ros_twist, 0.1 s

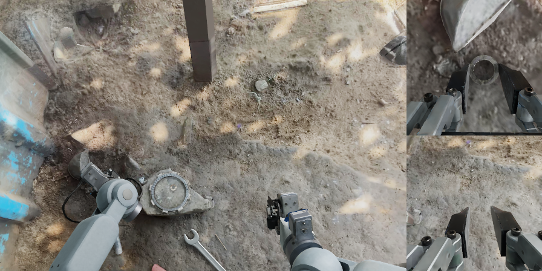R 330 -210 182, 61 11 -78, 17 -99 0, 24. L 417 293 12, 33 38 -86, 77 -64 1, 31. Camera 178 -25 1222, 30 0 -96, -1 -100 0

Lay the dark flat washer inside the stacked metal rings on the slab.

right_twist: {linear: {x: 0.000, y: 0.000, z: 0.000}, angular: {x: 0.00, y: 0.00, z: 0.00}}
right_gripper: {position: 0.024}
left_twist: {linear: {x: 0.013, y: -0.003, z: 0.017}, angular: {x: 0.00, y: 0.00, z: 0.00}}
left_gripper: {position: 0.000}
